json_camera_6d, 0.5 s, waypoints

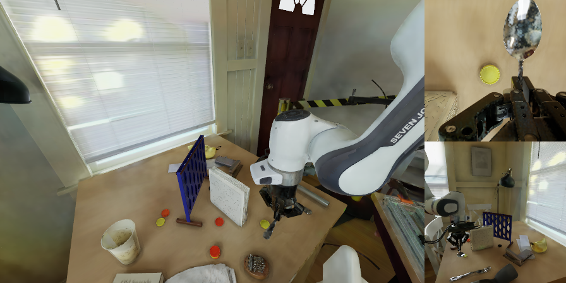R 215 242 504, 10 88 46, 70 27 -66, 8. Camera 537, -6 -88 -47
{"arm": {"position": [0.215, 0.242, 0.504], "rotation": [0.706, -0.395, 0.588, 0.701, 0.267, -0.662], "gripper": 0.008}}

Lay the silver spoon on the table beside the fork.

{"arm": {"position": [0.242, 0.214, 0.542], "rotation": [0.008, -0.492, 0.870, 0.998, -0.047, -0.036], "gripper": 0.000}}
